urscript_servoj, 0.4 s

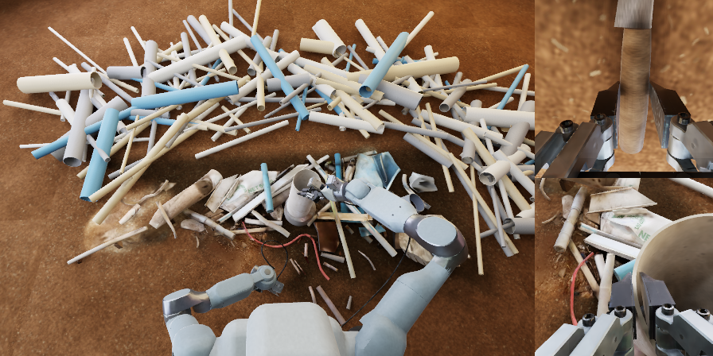R joints 45 47 -111 82 85 0 -31, 593 -134 384, 31 65 -69, 90 -43 0, 8. L joints 39 -66 48 -87 50 39 68, 259 55 20, 4 7 -100, -88 47 0, 22. Camera 72 42 1576, 45 -3 -89, -5 -100 1
servoj([0.7843, 0.8127, -1.9449, 1.4289, 1.4888, 0.0053, -0.5360]) # right
rq_move(235) # right
servoj([0.6863, -1.1444, 0.8464, -1.5123, 0.8801, 0.6834, 1.1914]) # left
rq_move(198) # left

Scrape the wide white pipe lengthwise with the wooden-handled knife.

servoj([0.7811, 0.8111, -1.9466, 1.4258, 1.4856, 0.0086, -0.5344]) # right
rq_move(162) # right
servoj([0.6863, -1.1427, 0.8456, -1.5147, 0.8789, 0.6828, 1.1930]) # left
rq_move(133) # left
